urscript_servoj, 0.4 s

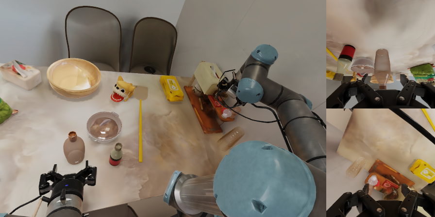R joints 53 -105 115 -119 -97 17, 425 -616 296, 20 -30 -93, 83 56 0, 87. L joints -17 -97 137 -107 -38 -118, 247 55 149, 82 0 -57, 0 100 0, 87. Camera -3 1 773, 57 -40 -72, -25 -92 31
servoj([0.9189, -1.8409, 2.0050, -2.0789, -1.6848, 0.2996]) # right
rq_move(0) # right
servoj([-0.2964, -1.6945, 2.3849, -1.8608, -0.6674, -2.0594]) # left
rq_move(1) # left

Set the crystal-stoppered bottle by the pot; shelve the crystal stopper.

servoj([0.9230, -1.8425, 2.0041, -2.0781, -1.6864, 0.3024]) # right
